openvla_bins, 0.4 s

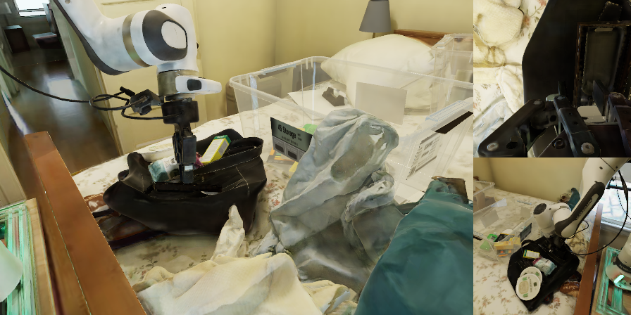R -108 40 702, 7 99 9, -34 -6 94, 32. Camera 520, -4 -87 -50

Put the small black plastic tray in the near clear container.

129 135 129 128 128 128 96
